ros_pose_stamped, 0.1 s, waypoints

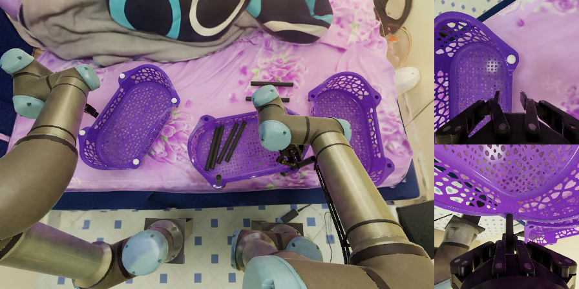R 296 -265 165, -47 -53 -71, 75 -66 -1, 19. L 494 565 119, -6 -11 -99, 42 90 -13, 50. Camera 149 14 933, 26 2 -96, 3 -100 -1
right_pose: {position: {x: 0.2963, y: -0.2647, z: 0.1655}, orientation: {x: 0.841, y: 0.380, z: -0.352, w: 0.154}}
right_gripper: {position: 0.0194}
left_pose: {position: {x: 0.4943, y: 0.5649, z: 0.1187}, orientation: {x: -0.216, y: -0.974, z: 0.061, w: 0.017}}
left_gripper: {position: 0.0504}

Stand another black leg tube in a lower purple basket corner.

right_pose: {position: {x: 0.2962, y: -0.2647, z: 0.1619}, orientation: {x: 0.841, y: 0.380, z: -0.353, w: 0.154}}
right_gripper: {position: 0.0000}
left_pose: {position: {x: 0.4937, y: 0.5657, z: 0.1180}, orientation: {x: -0.215, y: -0.975, z: 0.061, w: 0.018}}
left_gripper: {position: 0.0499}
